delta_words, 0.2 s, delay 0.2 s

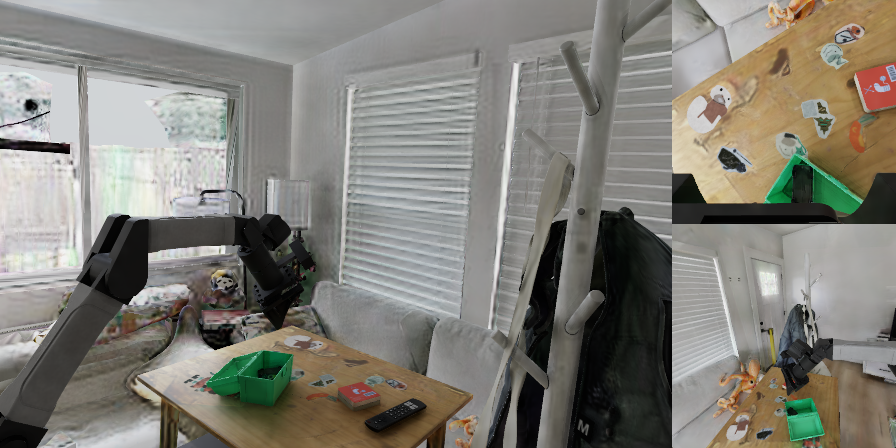R -124 345 982, 44 80 41, 38 25 -89, 46. Camera 502, 1 12 99, 100 -5 0

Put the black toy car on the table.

R left 3 down 68 away 8 tipnear 2 cw 11 tipleft 8 open 1
